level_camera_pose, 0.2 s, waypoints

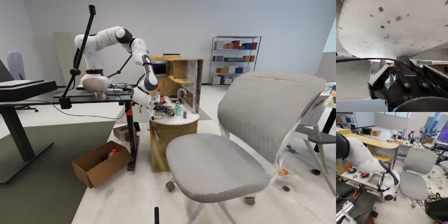R 30 380 974, 78 55 32, -38 0 93, 43. Camera 468, 0 35 94, 100 0 0
R507595494578555532462500593043

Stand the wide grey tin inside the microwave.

R507594493578555532462500593002
